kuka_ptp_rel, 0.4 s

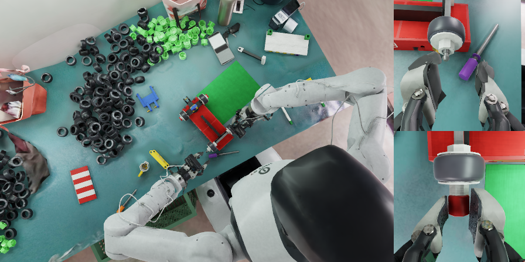R joints -14 -42 -20 -103 -46 -32 25, 280 -75 68, -13 52 -85, 97 24 0, 23. L joints 16 -36 53 -96 45 -1 44, 214 136 80, 17 -91 -37, -97 -22 9, 36. Camera 296 130 1265, 4 -2 -100, -48 -88 0

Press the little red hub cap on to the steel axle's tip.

R: GRIP(0.0)
L: PTP_REL {A1 1.05, A2 5.53, A3 0.79, A4 -4.37, A5 -3.21, A6 -12.38, A7 -1.53}
L: GRIP(44.0)
